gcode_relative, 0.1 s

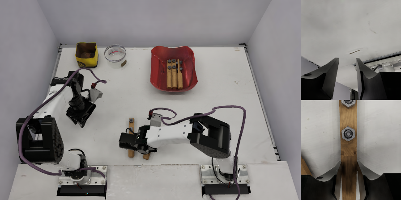R 139 17 24, 53 -16 -83, -28 -96 1, 27. L 212 330 104, -1 1 -100, -51 -86 0, 35. Camera -164 18 978, 49 0 -87, -1 -100 0

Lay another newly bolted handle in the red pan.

T1 G91 G1 X0.1 Y0.0 Z2.8 A0.0 B0.0 C0.0 S0.0
T2 G91 G1 X0.0 Y0.0 Z0.0 A0.0 B0.0 C0.0 S35.4
